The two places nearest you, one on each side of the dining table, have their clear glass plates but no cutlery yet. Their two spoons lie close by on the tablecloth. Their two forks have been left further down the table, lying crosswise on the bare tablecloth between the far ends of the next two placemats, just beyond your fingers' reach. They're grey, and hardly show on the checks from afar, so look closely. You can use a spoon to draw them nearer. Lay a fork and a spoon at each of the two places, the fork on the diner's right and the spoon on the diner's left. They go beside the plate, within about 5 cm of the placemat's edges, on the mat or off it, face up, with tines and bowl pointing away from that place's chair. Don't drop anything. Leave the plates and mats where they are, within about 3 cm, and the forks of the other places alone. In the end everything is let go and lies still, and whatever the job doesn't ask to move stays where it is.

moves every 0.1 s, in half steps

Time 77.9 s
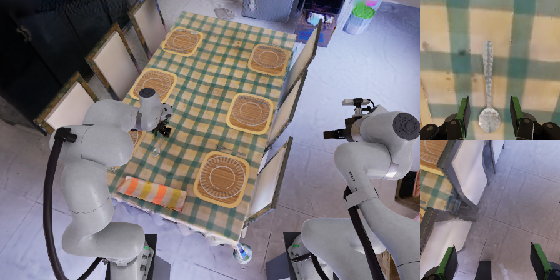C559 R616709376500588547600498504087e603665226 L430794429500600499594500465053e415656339

L495522508
L495522510
L497520510
L497518510
L497518508
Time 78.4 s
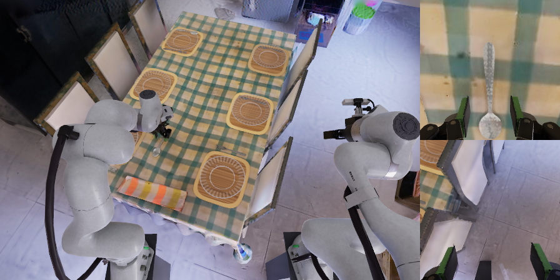C559 R616709376500588547600498504087e603665226 L430798429500600498594499465053e415658341

L497518508
L497518506
L497520506
L499520508
L499516508
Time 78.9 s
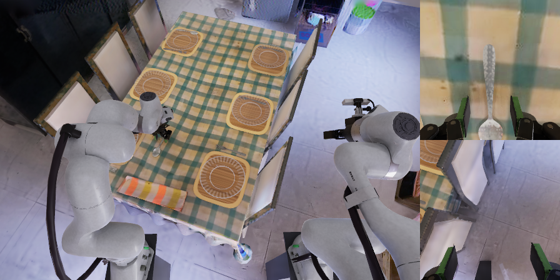C559 R616709376500588547600498504087e603665226 L430801429500600498594499465053e415659343

L499516508
L497518508
L497518506
L497516506
L497516506
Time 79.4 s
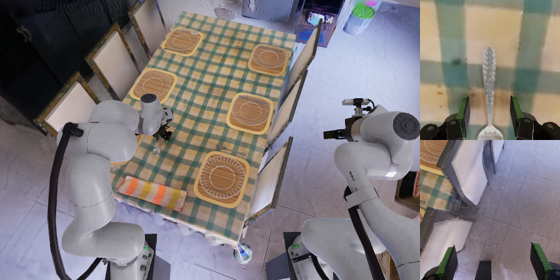C559 R616709376500588547600498504087e603665226 L430804429500600498594499465053e415661344

L497514508
L497512508
L497512508
L497512508
L497514506
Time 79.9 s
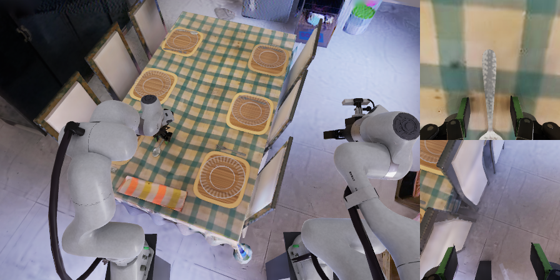C559 R616709376500588547600498504087e603665226 L430806430501600498594499465053e415662345

L500500500500500500500
hold
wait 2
L500500500500500500460
L500498500500500500460
L500498500500500500460
